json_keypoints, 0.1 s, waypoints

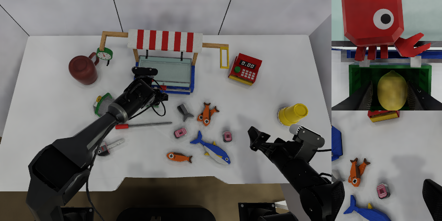R 238 -283 168, 70 8 -71, -27 -89 -37, 90. L 414 58 37, 32 -2 -95, -8 -100 -1, 38. Camera 127 2 757, 31 -1 -95, -2 -100 0
{"right": {"points": [153.2, -292.7, 252.7, 252.6, -234.4, 188.5, 222.7, -331.5, 147.6]}, "left": {"points": [376.4, 60.7, 150.6, 412.1, 29.3, 36.6, 416.7, 87.4, 37.0]}}

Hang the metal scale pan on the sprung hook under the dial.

{"right": {"points": [153.0, -291.7, 252.7, 252.4, -234.2, 188.1, 222.6, -331.1, 147.9]}, "left": {"points": [371.9, 65.3, 184.1, 408.0, 33.5, 70.4, 412.4, 90.9, 70.4]}}
